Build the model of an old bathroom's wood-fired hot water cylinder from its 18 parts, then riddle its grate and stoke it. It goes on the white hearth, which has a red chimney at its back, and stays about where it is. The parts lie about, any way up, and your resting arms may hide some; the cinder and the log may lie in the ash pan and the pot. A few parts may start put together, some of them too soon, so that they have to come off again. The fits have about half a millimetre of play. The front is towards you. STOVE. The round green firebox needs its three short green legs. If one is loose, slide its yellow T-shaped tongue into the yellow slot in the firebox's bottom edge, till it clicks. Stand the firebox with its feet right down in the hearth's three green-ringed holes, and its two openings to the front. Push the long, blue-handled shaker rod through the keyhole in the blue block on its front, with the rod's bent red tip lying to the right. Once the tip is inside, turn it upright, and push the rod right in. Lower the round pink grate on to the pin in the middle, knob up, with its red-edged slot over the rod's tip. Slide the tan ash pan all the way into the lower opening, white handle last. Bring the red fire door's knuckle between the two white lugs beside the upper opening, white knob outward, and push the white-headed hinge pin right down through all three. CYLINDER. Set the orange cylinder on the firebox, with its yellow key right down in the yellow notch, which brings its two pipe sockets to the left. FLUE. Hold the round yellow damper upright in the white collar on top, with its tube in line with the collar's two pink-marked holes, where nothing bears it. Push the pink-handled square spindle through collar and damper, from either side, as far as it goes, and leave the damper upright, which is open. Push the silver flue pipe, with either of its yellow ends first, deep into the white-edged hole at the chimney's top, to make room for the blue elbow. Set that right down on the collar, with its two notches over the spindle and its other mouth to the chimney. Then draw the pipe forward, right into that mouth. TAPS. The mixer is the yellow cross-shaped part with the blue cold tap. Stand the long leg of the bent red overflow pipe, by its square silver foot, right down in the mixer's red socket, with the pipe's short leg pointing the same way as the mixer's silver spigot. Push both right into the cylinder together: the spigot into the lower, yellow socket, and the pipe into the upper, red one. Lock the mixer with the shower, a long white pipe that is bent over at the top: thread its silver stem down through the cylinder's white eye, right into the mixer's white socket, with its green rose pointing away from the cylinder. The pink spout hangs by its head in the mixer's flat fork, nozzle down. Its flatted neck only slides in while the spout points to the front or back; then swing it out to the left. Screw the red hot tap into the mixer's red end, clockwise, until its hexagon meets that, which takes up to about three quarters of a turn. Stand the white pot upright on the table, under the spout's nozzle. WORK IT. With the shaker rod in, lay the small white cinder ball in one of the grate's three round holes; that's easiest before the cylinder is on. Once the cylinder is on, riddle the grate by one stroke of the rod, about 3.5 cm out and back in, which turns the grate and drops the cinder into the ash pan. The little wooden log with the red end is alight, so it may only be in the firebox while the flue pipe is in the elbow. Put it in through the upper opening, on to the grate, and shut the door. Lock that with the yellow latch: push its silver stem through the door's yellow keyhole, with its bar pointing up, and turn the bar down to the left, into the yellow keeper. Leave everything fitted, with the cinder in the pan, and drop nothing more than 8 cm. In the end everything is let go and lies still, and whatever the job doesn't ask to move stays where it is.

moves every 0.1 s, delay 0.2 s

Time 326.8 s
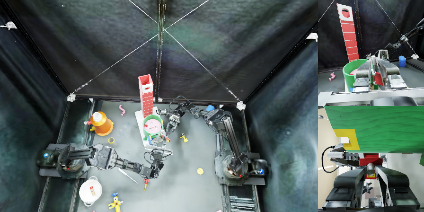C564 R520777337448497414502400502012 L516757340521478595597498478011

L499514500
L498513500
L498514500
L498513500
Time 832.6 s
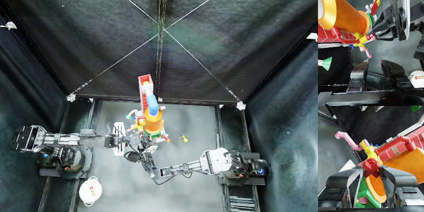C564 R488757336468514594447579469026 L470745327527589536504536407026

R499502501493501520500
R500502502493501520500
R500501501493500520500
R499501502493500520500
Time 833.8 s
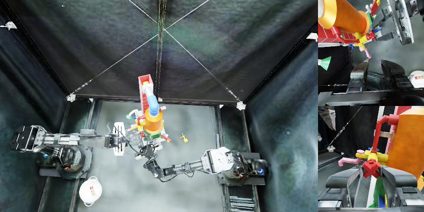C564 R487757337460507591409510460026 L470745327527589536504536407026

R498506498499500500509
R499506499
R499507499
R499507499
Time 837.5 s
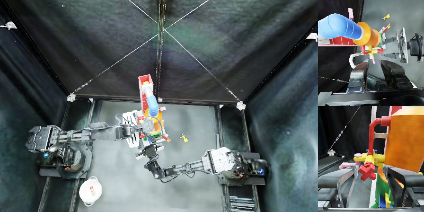C564 R489757335461506592408504461044 L486724333529586541527534410026

R525495475487503504494 L513489520498481503500
R528495480483505505500 L507496519498481505500
R529494487481506506500 L500505516497482507500
R529493489481506506500 L494510514497482509500
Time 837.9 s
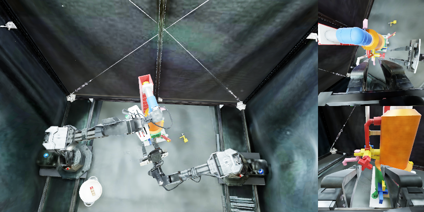C564 R496755327463514592407495464035 L492718339520587544544532416026

R528492489481505506500 L493507508498489507500
R527491488481504506500 L495502503499496503500
R526490490480505506500 L497498500
R526490493480505505500 L498498501
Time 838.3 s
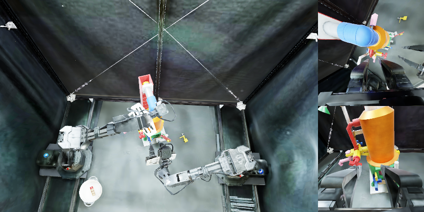C564 R506751324469532590406476475035 L492721343505590544554534423026

R525489494481505505500 L498499500
R524489494481505506500 L499499501
R521488495481505506500 L499499501
R519484497481505506500 L498499501
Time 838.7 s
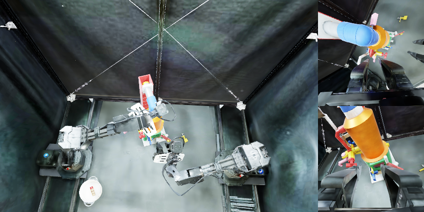C564 R515745321470549582408461490035 L491721343505590544554534423026

R518483498480505506500 L499499501
R516482499480504507500 L498499501
R515482499481504507500 L498499501
R513482500481504507500 L498499501
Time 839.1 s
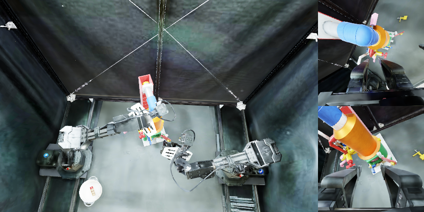C564 R523738320470564571413451508035 L491721343505590544554534423026

R511483501481503506500 L498499501
R510483502481503506500
R508484503481503506500 L499499501
R507484504481504507500 L499499501
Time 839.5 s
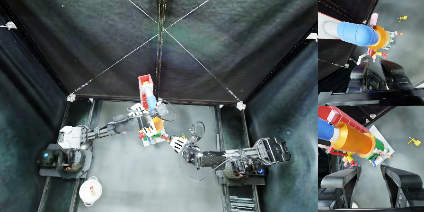C564 R529731321467576557421445527035 L491721342505590544554534423026

R505485506481504507500 L498499501
R504485507481503507500 L498499501
R501486509481503507500 L498499501
R499486510481503508500 L498499501
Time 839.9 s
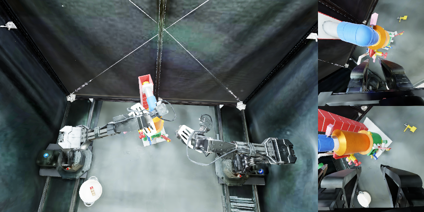C564 R533724323462583541430445546035 L491721342505590544554534423026

R496490512481503507500
R495492513481503507500
R492493515481503507500
R491494517480503507500
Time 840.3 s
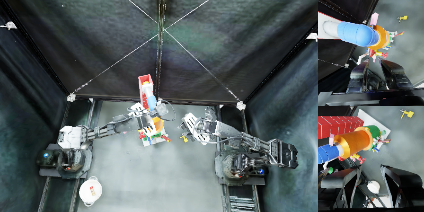C564 R535718327455586524440451563035 L491721343505590543554534423026

R488496519480503508500 L499498500
R487496521480503509500
R484499524480504509500
R482501526480504509500
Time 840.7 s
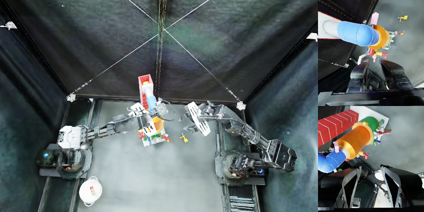C564 R535714333447585508450462578035 L491721343505590543554534423026

R480503528481503509500
R479504530481503509500
R477507531481504509500
R477507529483503509500
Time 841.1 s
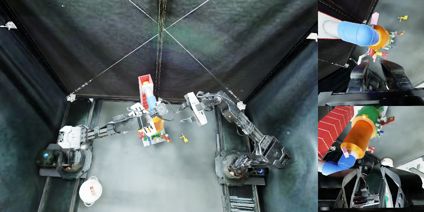C564 R531713342438578493460476589035 L491721343505590543554534423026

R480507523487502508500
R482506519490501507500
R483506517492501506500
R484506515493501505500
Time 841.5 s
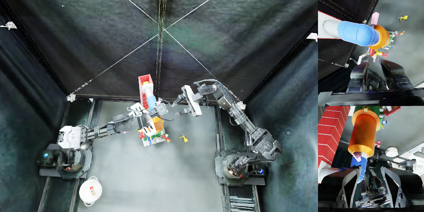C564 R526715351431571483467490594035 L491721343504590543554534423026

R487505513494500504500
R489503512495500504500
R489504511496500504500
R489503509496500504500
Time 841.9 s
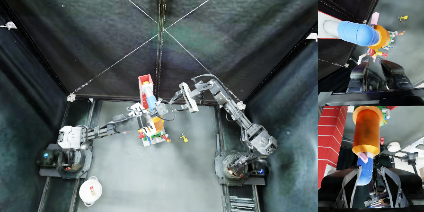C564 R523716355428567480470497595035 L491721343504590543554534423026

R489503509496500503500
R491503508497500503500
R494502504
R495502501499499502500
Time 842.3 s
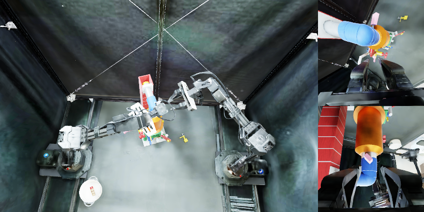C564 R521717358427564478471500596035 L491721343505590543555534423026

R495503500
R495502500
R495502500
R495502501
R495502501
R495502500
R495502500
R495502500
R495502500
R495502500
R496503501
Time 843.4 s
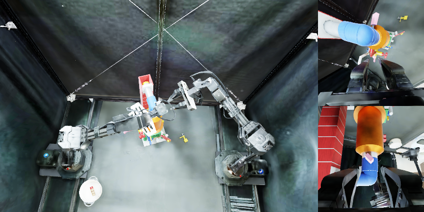C564 R521717358426564477471500596035 L491721343505590543555534423026

R496503500
R498502500
R499502500
R498502499
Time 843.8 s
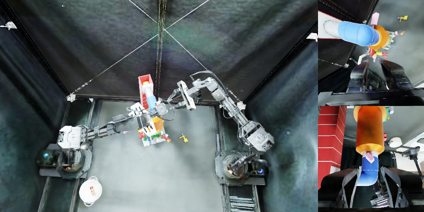C564 R520717358426563477471501596035 L491721343505590544555534423026

hold
R498502500
R499502500
R499502500
R498501500
hold
R498501500
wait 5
R499498499
R500501497507499502500
R500501495514499505500
R500503493518500505500
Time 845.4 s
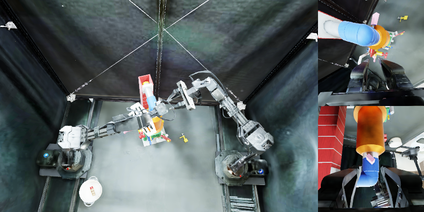C564 R520718359426563477471501596035 L491721343505590544555534424026

R500503492519500506500
R500505494519500505495
R500506494519501505495
R499507495519501506500
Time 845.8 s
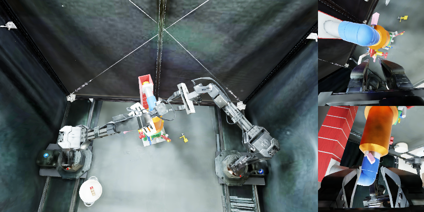C564 R519718357421561490470476592034 L491721343505590544555534424026

R498507496518501506500
R498507497518501506500
R498507497517501506500
R496508497513501504500
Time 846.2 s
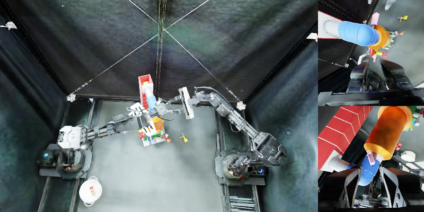C564 R518720357417555504473453584031 L491721343505590544555534424026

R494509498509501503500
R492509500505500501500
R491507500
R492508501
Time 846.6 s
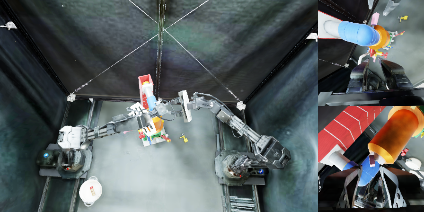C564 R516721356414549513477439576031 L491721343505590544555534424026

R492507501
R491505501
R491504501
R495504502
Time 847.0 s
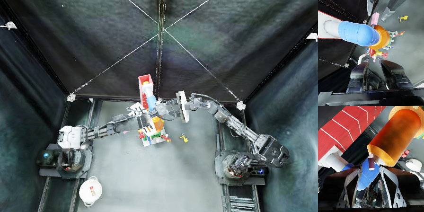C564 R514724357414549513476439575031 L491721343505590544555534424026

R499502501
hold
R501502501
R501502501
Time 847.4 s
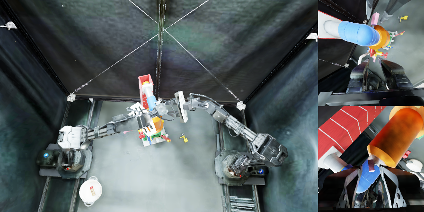C564 R512724357414549513476439575031 L491721343505590544555534424026

R501502501
R500502500
R500502500
R501502501
R501502501
R501503501
R501502501
R501502500
R501502501
hold
R501502501
R501502501
R501502501
R500502500
R500502500
R501502500
R501502500
R501502501500501499495
R501502500500501499495
R500502500499501500495
R500501499499500500495
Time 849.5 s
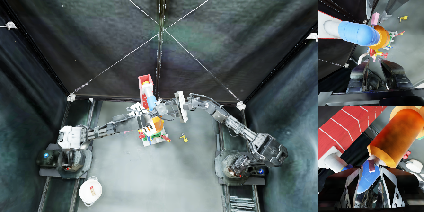C564 R512724357414549513476438575029 L491721343505590544555534423026

R500501499499500500495
R500502499499500500495
R500502499500500500495
R500502500500500499495
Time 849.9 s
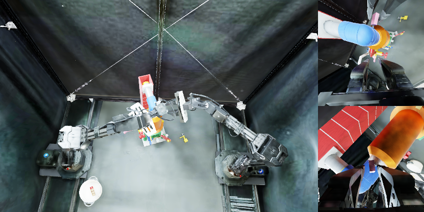C564 R512724357414549514477438575021 L491721343505590544555534423026

R500502500500500499495
R500502499499500500495
R500501499499500500495
R500501499499500500495
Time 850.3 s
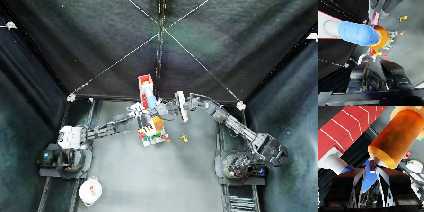C564 R512724357414549514477438575014 L491721343505590544555534423026

R500502499500500500495
R501502500500500499495
R501501500500501500495
R500502500499500500495
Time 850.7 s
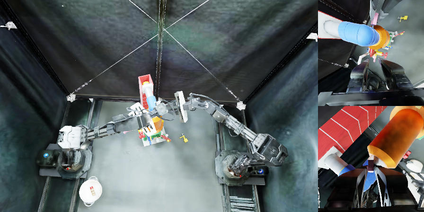C564 R512724357414549514477438575009 L491721343505590544555534423026

R501502500499500500509
R501502500
R501502500
R501502500
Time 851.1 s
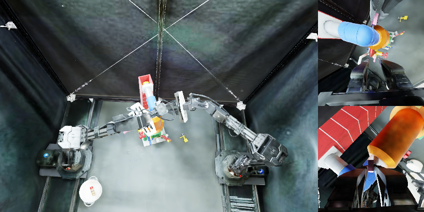C564 R512724357414549513477438575009 L491721343505590544555534423026

R501502500
R501503500
R501502500
R500502501
R500503500
R501503500
hold
hold
hold
R501503500
R501502500
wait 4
R500500501496500498500
R500500502492500497500
R499499502490500496500
R499499502490500496500
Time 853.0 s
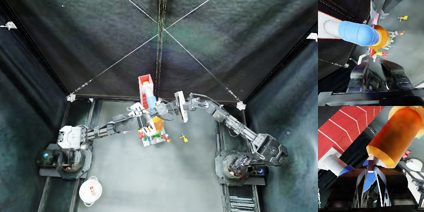C564 R512725357414549513477440576009 L491721343505590544555534423026

R500499501490500496500
R500500502489501496500
R499500502489500496500
R499500501489500495500
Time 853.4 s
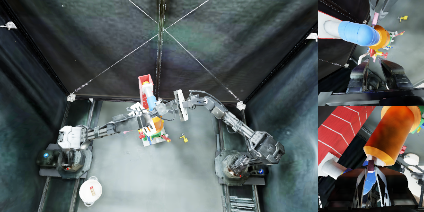C564 R513725357416555505474453584009 L491721343505590544555534423026

R499500502489500496500
R499500501489500496500
R499499501488500496500
R499498500488500496500
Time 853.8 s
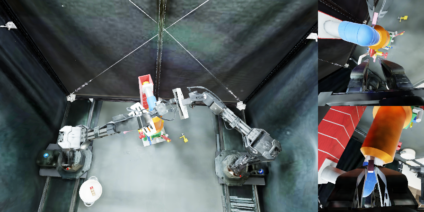C564 R513724357419559497472466590009 L491721343505590544555534423026

R499499500488500496500
R499499501488500496500
R499500501488500496500
R499499499489500496500
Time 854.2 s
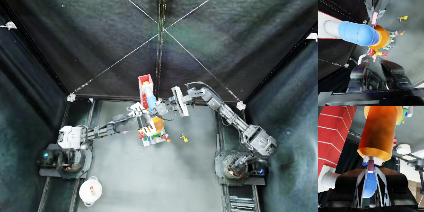C564 R513724357422561488471480594009 L491721343505590544555534423026

R499498500489501497500
R499499500488501496500
R499500499492500497500
R499499497497499499500
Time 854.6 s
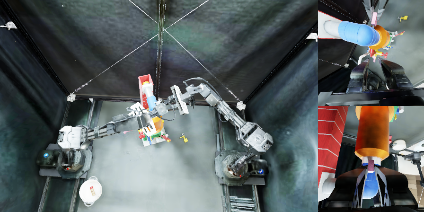C564 R513724356424562480470495595009 L491721343505590544555534423026

R499500497
R500499499
hold
hold
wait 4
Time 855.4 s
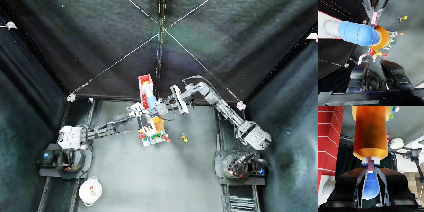C564 R513724356425562477470499595009 L491721343505590544555534423026

L499487499498494495530
L498475498495489489530
L497470497493486486517
L497472496492485486500
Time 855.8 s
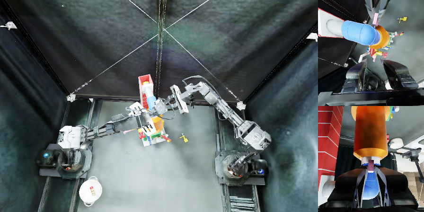C564 R513724356425562477470499595009 L491718342507590542558531425047

L497474493492486486500
L497477493492486486500
L496478493492486486500
L495478494493487485500
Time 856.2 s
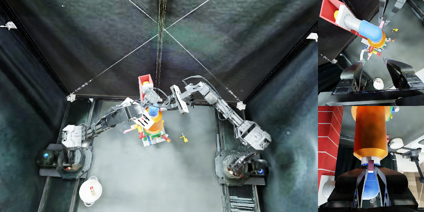C564 R513724356425562477470500595009 L489706341516592536575512435056

L495484495493487486500
L496488496493487486500
L495491498493486486500
L497494500492486487500
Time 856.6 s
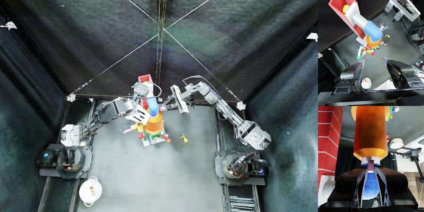C564 R513724356425562477470500595009 L487699339527591531586492449056

L498497503492487486500
L499500504492487487500
L500503508493487486500
L501504510493487486500
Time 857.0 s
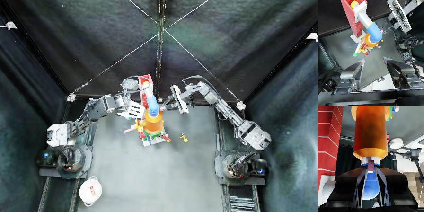C564 R513724356425562477470500595009 L485696339538588528590471467056

L503507515493487486500
L504509519493487487500
L506512523492487487500
L507514527492487486500
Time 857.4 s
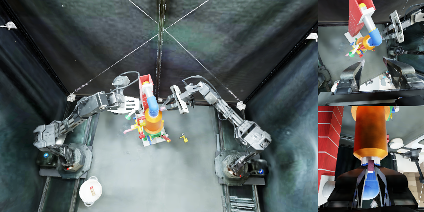C564 R513724356425562477470500595009 L485696343549583528587453486056

L508516533492486486500
L509516538493486487500
L507513526495491492500
L508515526495493493500
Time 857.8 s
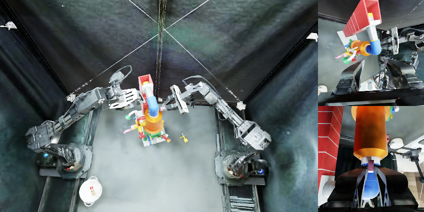C564 R513724356425562477470500595009 L487699354558576530578438506056

L510517529495493493500
L510518532495492493500
L515524527496495496500
L519528519497498499500
